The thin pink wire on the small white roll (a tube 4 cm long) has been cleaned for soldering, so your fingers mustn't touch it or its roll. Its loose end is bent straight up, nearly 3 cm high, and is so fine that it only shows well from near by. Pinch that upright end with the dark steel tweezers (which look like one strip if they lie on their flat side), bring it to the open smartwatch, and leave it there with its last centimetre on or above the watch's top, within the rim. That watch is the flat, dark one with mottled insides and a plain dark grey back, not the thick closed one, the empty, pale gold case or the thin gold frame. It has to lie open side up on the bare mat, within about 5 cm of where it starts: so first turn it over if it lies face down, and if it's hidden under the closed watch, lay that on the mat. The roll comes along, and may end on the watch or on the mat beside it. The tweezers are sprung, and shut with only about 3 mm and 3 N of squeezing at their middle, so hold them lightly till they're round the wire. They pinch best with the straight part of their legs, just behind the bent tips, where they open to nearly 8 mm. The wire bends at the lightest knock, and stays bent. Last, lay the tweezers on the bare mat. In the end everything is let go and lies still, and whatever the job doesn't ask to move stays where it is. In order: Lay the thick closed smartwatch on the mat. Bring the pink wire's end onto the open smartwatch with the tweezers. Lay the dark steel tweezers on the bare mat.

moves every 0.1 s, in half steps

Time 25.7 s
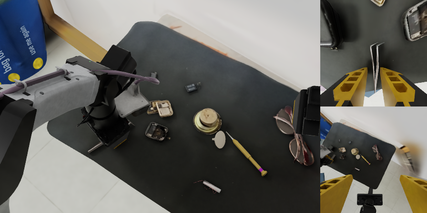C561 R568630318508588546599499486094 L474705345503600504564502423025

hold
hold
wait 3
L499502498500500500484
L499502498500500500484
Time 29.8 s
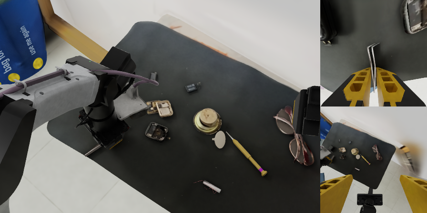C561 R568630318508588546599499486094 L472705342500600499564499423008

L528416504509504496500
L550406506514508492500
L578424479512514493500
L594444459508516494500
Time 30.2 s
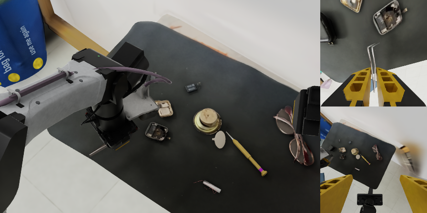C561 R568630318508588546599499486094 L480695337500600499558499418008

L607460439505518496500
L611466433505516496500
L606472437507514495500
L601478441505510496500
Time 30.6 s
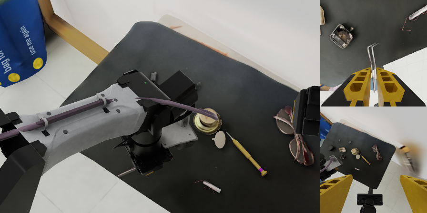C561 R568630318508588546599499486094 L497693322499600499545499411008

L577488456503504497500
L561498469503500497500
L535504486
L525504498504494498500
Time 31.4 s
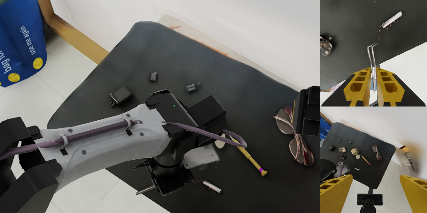C561 R568630318508588546599499486094 L504693314499600498543499410008

L514498514
L514498514
L513496512
L511494511
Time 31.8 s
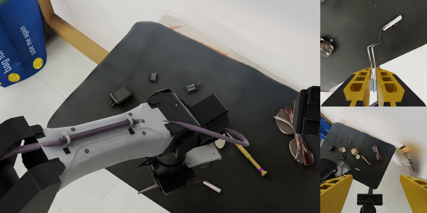C561 R568630318508588546599499486094 L505693315499600499544499410008

L505496507
L502500504
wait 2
L502502499
L503502497
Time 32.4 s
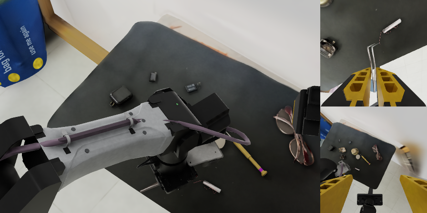C561 R568630318508588546599499486094 L506693315500600499544500410008

L510502492
L513502488
L516504487
L515506485
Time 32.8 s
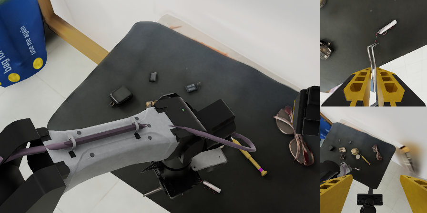C561 R568630318508588546599499486094 L508694313500600499543500410008

L513510490
L510512492
L503514497
L499516498
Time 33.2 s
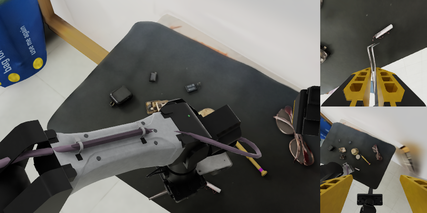C561 R568630318508588546599499486094 L510695312501600500543500410008

L494514496
L491514495
L489512494
L489512494
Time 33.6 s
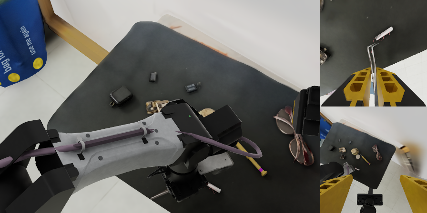C561 R568630318508588546599499486094 L511696313502600501544500410008

L488512492
L488512492
L488510492
L489508494
L494504496
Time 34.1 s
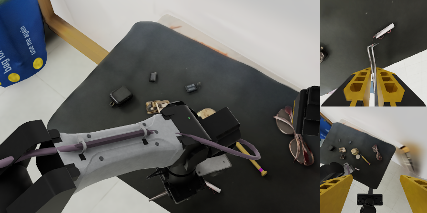C561 R568630318508588546599499486094 L510697312500600500544500410008

L495502498
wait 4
L500500500
L500502500
L500506500
L501510502500498500500
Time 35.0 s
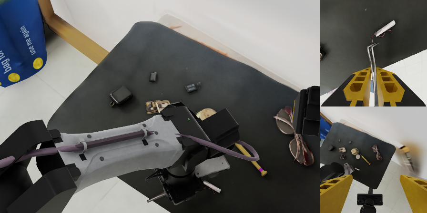C561 R568630318508588546599499486094 L510697312500600500544500410008

L501514502
L501516502
L500518500
L501516502
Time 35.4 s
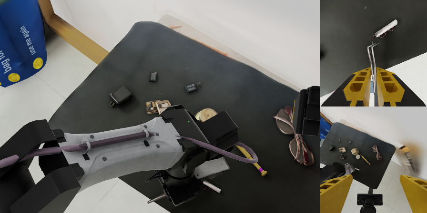C561 R568630318508588546599499486094 L510700312500600500544500410008

L501512502
L501510502
L503506501
L501506502
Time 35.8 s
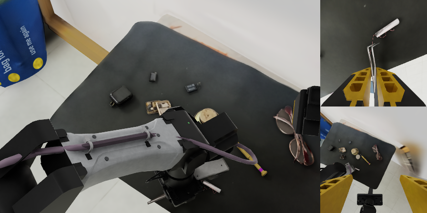C561 R568630318508588546599499486094 L510701312500600500544500410008

L501504502
L503504501
hold
hold
hold
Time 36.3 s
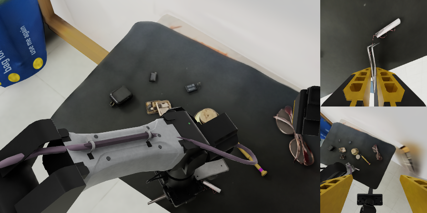C561 R568630318508588546599499486094 L510701312499600499544500410008

hold
hold
L501498502499500498492
L500498500499500498492
L500498500500500500495
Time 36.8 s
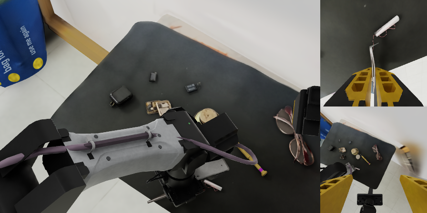C561 R568630318508588546599499486094 L510701312500600500545500410005

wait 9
L500494500
L501490502
L503476501
L505462502
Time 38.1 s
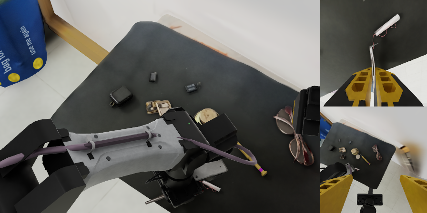C561 R568630318508588546599499486094 L508701311497600498545500411005

L513442505502498495496
L523424508505496491496
L536416505506492489496
L548410500506490489496
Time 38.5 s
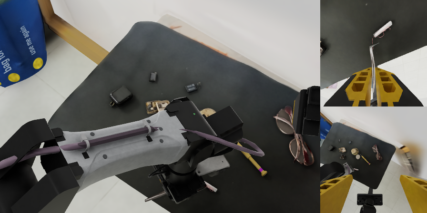C561 R568630318508588546599499486094 L509693311495600497547500412005

L554426500505488487496
L555450501506486489496
L529484514501488497496
L511510526497490503496
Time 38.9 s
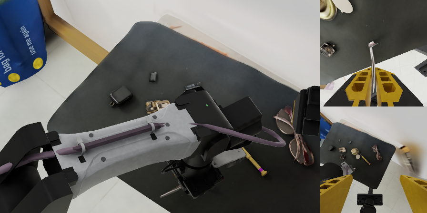C561 R568630318508588546599499486094 L516686311498600499551500414005

L486528540493494509496
L467532552493496514496
L462534561493498514496
L466536559492502512496
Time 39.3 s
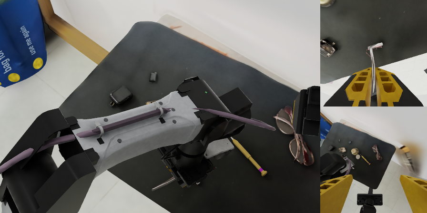C561 R568630318508588546599499486094 L510693318490599493555500416005

L469536556493506509496
L468534554495506509496
L466522555498506505496
L464514556499506503496
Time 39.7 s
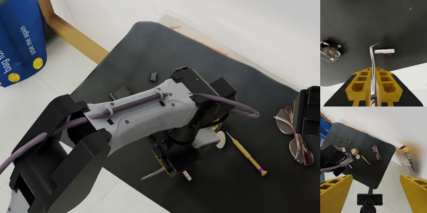C561 R568630318508588546599499486094 L505699325484598489555499416005

L466504555
L467500552502506499496
L478498541502506499496
L486498534502506499496
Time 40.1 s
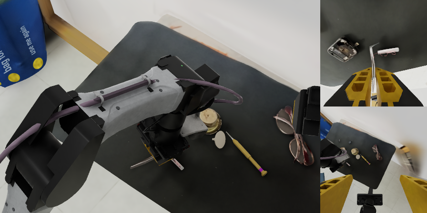C561 R568630318508588546599499486094 L499700330484598488555499416005

L495498524502506499496
L497498519
L498498516
L500496515
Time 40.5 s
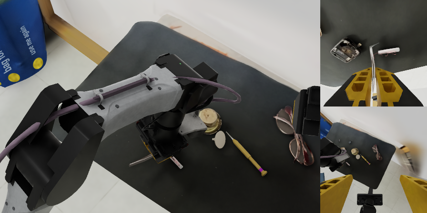C561 R568630318508588546599499486094 L499700331484598489553499415005

L500496515
L498498512
L498500505
hold
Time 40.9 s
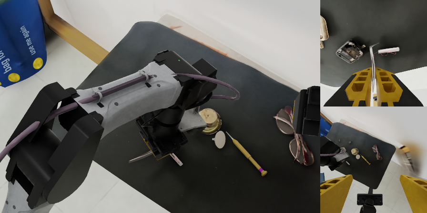C561 R568630318508588546599499486094 L499699333484598489553499415005

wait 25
L497498503501500497496
L495498504
L489498509504500494496
L482498514507500491496
L473498513509500485496
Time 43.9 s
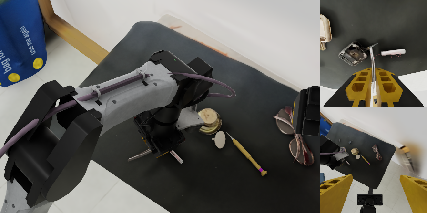C561 R568630318508588546599499486094 L497702335486599491554500416005

L469490513511502480496
L474486511512504478496
L481486508512504478496
L488492498511506478496
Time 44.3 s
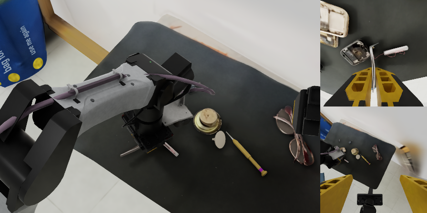C561 R568630318508588546599499486094 L494702339495600498555501416005

L493496492509506479496
L494496490508506482496
L497496488508504482496
L497496488506504482496
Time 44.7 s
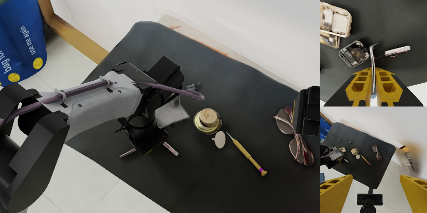C561 R568630318508588546599499486094 L493704340504600505554502416005

L497498486505504485496
L497498486502504488496
L497496486501504491496
L497498486500502494496
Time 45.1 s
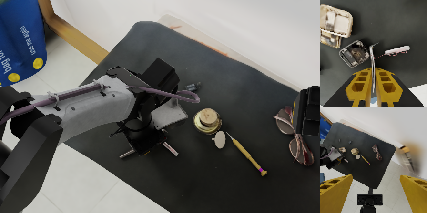C561 R568630318508588546599499486094 L493704340508599507554501416005

L497498486500502494496
L497498486500502494496
L497498486498502494496
L497500486
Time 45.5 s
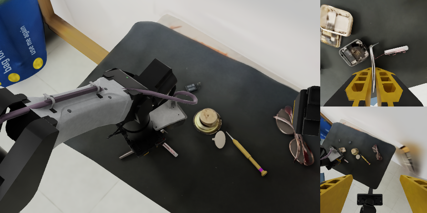C561 R568630318508588546599499486094 L493704339510599508553501416005

L498500490
L499500492
hold
hold
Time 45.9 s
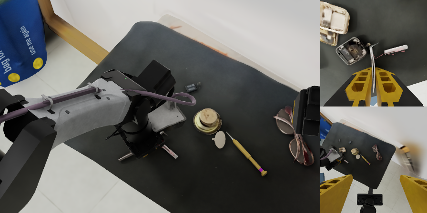C561 R568630318508588546599499486094 L493704338511599506553499415005

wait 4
L500500500500500500514
hold
hold
L502496506503500501491
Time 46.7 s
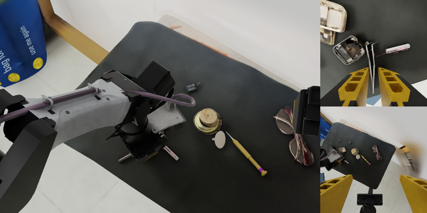C561 R568630318508588546599499486094 L493704337511599505553499415017

L502496506503500501490
L502496506503500501495
L502496506
L502496506
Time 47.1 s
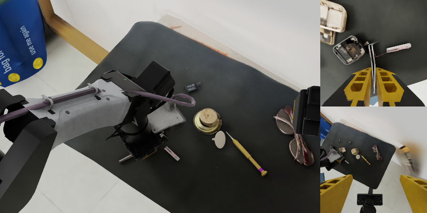C561 R568630318508588546599499486094 L493704337511599505553499415007

L502496506
L502496506
L502496506
L502496506
L504496505
L503498503
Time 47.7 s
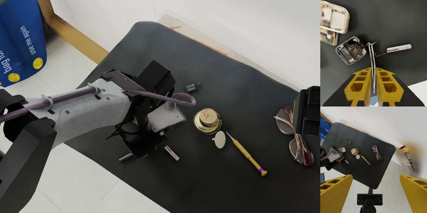C561 R568630318508588546599499486094 L493704338511599506553500415007

hold
hold
hold
L503500501
L503498501
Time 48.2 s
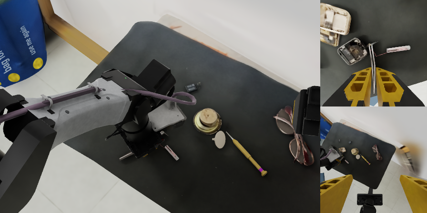C561 R568630318508588546599499486094 L493704339511599507553500415007

L503494503
L503492503
L504484505
L503480503
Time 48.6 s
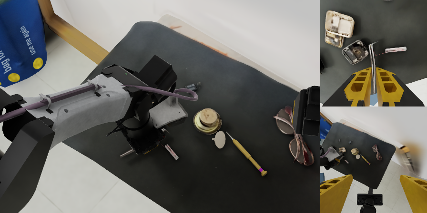C561 R568630318508588546599499486094 L494701339511599507553500415007

L503470501
L501464502
L496458502502512499500
L494454502504522500500
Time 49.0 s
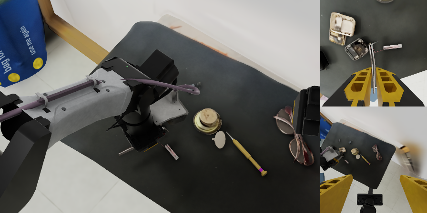C561 R568630318508588546599499486094 L493698338509600504551499414007

L487460501506546504500
L479466502507562506500
L470478501504578509500
L462484503503588512500
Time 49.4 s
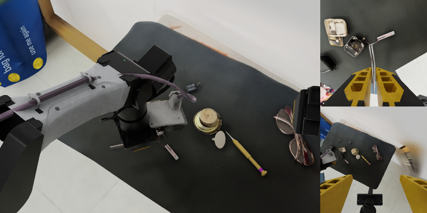C561 R568630318508588546599499486094 L490694337505600501524500403007

L463494504504586509500
L463504504503582507500
L463520500500566506500
L460538493498550505500
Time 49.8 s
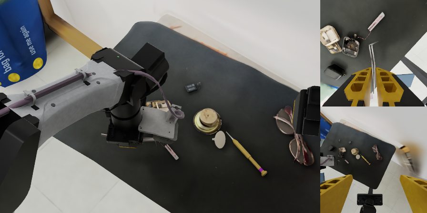C561 R568630318508588546599499486094 L485695338501600501488501401007

L464552487498530505500
L469554487497518503500
L476546488496510502500
L479540487494504502500
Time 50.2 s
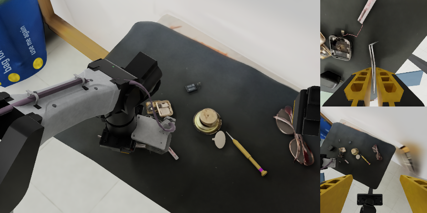C561 R568630318508588546599499486094 L483701338501600502478502402007

L484534487494502502500
L485532485493502503500
L485528485493502503500
L485528485493500503500
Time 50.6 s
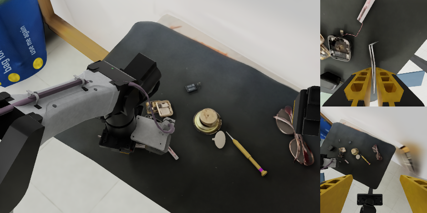C561 R568630318508588546599499486094 L483702338502600503477503403007

L485528485493500503500
L485528485493500503500
L484526483491500504500
L486522486493500503500
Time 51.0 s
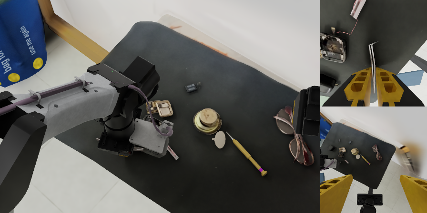C561 R568630318508588546599499486094 L482703337501600501477501403007

L493512492
L498508494
L498506494
L498506494
L498506494
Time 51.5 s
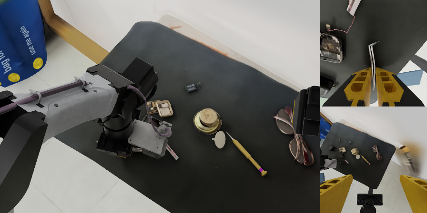C561 R568630318508588546599499486094 L481704337500600500477500403007

L498504494
L498504494
L498504496
L498504496498500501519
L498502496498500501519
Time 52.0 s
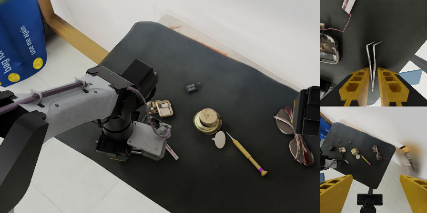C561 R568630318508588546599499486094 L481705336500600499477499403020

L503498501500500500510
L503498507
L503498507
L503496507
L503496507
L503498507
L501498508
L497498510
L496498510
L493498509
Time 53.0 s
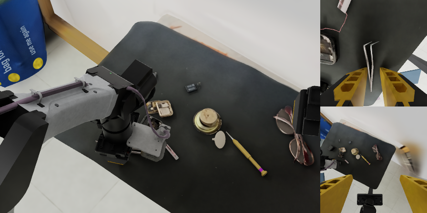C561 R568630318508588546599499486094 L480705335500600498477498403025

L493500509
L493500509
L493500509505500502484
L493500509505498502484
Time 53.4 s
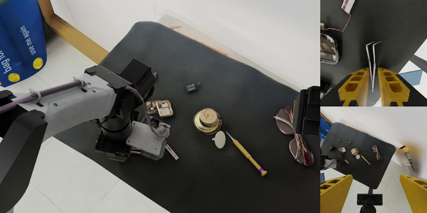C561 R568630318508588546599499486094 L481705337502600499477500403013

L493500503502498504492
L492498501
L492498501
L494498500
L492498501
L492498501
L492498501
L494498500
L494498500
L494498500
L494498500
L494500500
L494498500
L494498500
L494490500
L494482500
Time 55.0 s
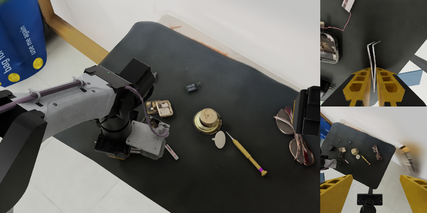C561 R568630318508588546599499486094 L480705337501600499477499403009

L495460504
L503436514506498500500
L516418528511488495500
L528404542519476492500
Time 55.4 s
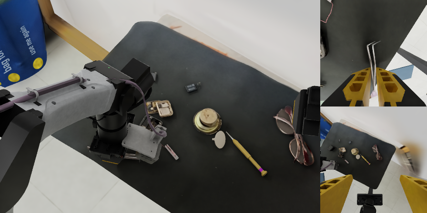C561 R568630318508588546599499486094 L477703332495599491478490403009

L536414546522454491500
L540428544520434492500
L543442541519418492500
L546452539517408495500
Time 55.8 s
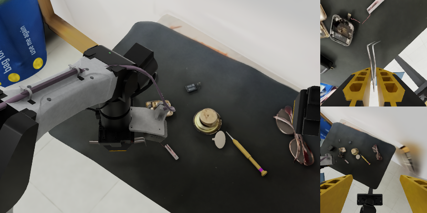C561 R568630318508588546599499486094 L480695337497600494509494401009

L547466535514402497500
L549476530512400497500
L548484523510412498500
L550488521512422497500
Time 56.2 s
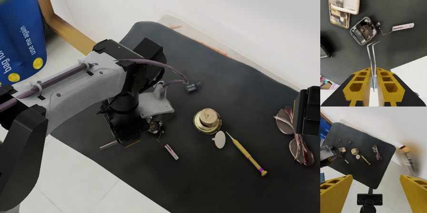C561 R568630318508588546599499486094 L484695339497600494548496412009

L548492517511444495500
L547494513511462495500
L542490513511478495500
L540484514512486493500
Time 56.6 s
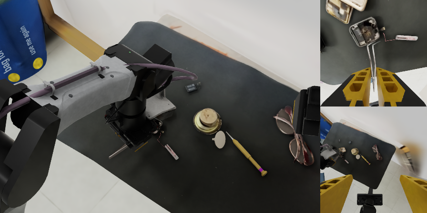C561 R568630318508588546599499486094 L487698337496600493567498426009

L535480516514492492500
L532478519514496492500
L527478517512498493500
L526478515510498494500
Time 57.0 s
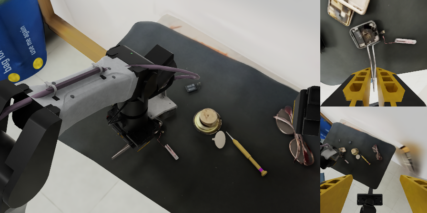C561 R568630318508588546599499486094 L487698338496600494569498427009

L526478515510500494500
L526478515510500494500
L524478516510500494500
L516480513508500494500
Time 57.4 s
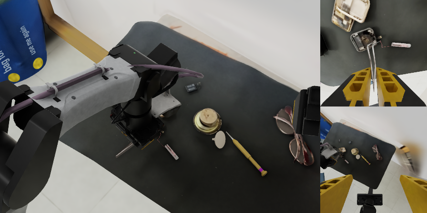C561 R568630318508588546599499486094 L490697339498600496569499427009

L507486508506500498500
L504488505
L503490503
L501492502
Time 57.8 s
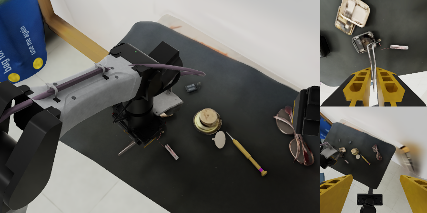C561 R568630318508588546599499486094 L491696339499600497569499427009

L498494501
L498494501
L498494501
L498494501
L498496501
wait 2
